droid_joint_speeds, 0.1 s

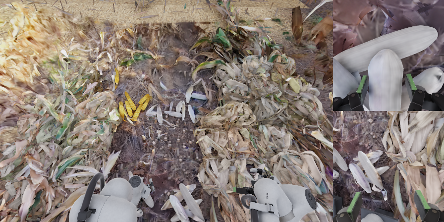R joints -28 -26 -12 -146 23 115 -51, 352 -414 586, 24 38 -90, 10 -93 -36, 91. L joints -16 18 10 -160 10 176 50, 344 207 259, -3 7 -100, -90 -43 0, 70. Camera 146 -10 1547, 61 4 -79, 6 -100 0

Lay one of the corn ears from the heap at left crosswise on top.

[0.00, 0.00, 0.00, 0.00, 0.00, 0.00, 0.00, 0.00, 0.12, -0.06, 0.06, -0.14, 0.07, 0.05, 0.24, 0.22]
